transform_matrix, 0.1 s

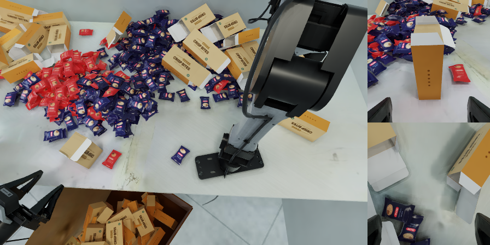R 191 -595 124, -24 -35 -91, -97 12 21, 86. L 15 79 95, 75 -62 -23, -64 -77 -3, 68. Camera -122 -235 599, 43 -8 -90, -18 -98 0
right matrix: -0.038 -0.970 -0.239 0.191 -0.929 0.122 -0.349 -0.595 0.368 0.209 -0.906 0.124; gripper: 0.086
left matrix: 0.163 -0.640 0.751 0.015 -0.169 -0.768 -0.618 0.079 0.972 -0.026 -0.233 0.095; gripper: 0.068

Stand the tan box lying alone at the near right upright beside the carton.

right matrix: -0.347 -0.854 -0.389 0.136 -0.775 0.494 -0.394 -0.627 0.529 0.165 -0.833 0.123
